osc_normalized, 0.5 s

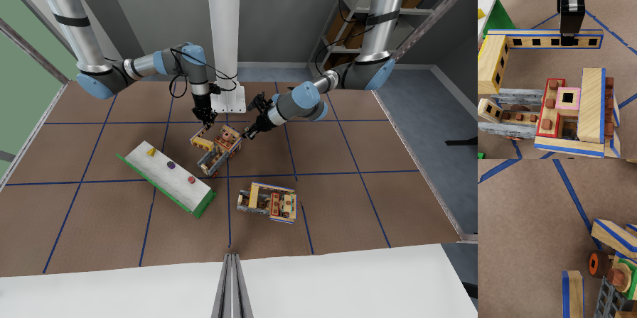R 382 -105 197, 28 2 -96, 47 87 16, 17. L 483 76 249, -10 -54 -83, -84 49 -23, 0. Camera 857 1 809, -41 7 -91, 6 100 5

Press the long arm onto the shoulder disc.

[0.012, 0.003, -0.039, -0.009, 0.110, -0.077, 1.00, -0.013, 0.030, -0.158, -0.086, -0.067, -0.094, 1.00]
